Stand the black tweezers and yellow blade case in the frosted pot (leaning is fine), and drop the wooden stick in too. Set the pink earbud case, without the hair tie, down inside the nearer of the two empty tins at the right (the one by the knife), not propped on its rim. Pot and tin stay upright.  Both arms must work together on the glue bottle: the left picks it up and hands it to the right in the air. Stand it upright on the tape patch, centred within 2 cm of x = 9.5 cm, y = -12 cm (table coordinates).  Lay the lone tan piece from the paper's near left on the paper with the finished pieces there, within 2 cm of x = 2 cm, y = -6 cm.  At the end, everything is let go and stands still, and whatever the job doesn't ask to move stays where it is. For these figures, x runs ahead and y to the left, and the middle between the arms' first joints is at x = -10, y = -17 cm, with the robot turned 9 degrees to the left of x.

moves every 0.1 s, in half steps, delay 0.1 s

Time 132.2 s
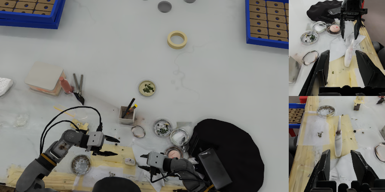C566 R502738287417553518521501598034e564711239 L483723299592537489488502401041e417701263

hold
hold
hold
hold
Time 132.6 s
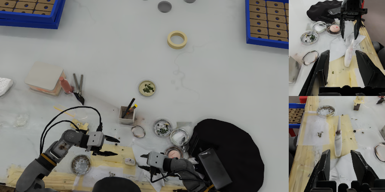C566 R502738287417553518521501598034e564711239 L483723299592537489488502401041e417701263

hold
hold
hold
hold
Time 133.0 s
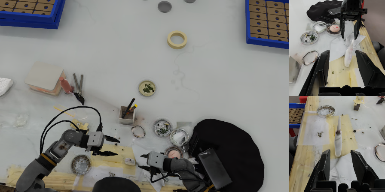C566 R502738287417553518521501598034e564711239 L483723299592537489488502401041e417701263

hold
hold
hold
hold
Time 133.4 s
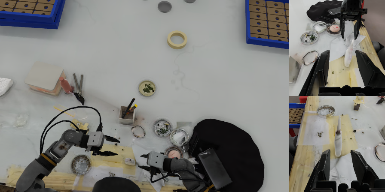C566 R502738287417553518521501598034e564711239 L483723299592537489488502401041e417701263

done
